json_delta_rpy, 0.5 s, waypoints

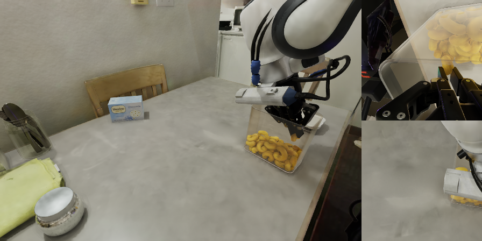R 409 -67 92, -42 -21 -88, 88 -32 -34, 13. Camera 350 437 374, 60 -61 -51, -72 -70 -2

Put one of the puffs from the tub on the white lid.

{"arm": {"position": {"x": -5.7, "y": 2.5, "z": 6.8}, "rotation": {"roll": 1.1, "pitch": 1.1, "yaw": 0.2}}}
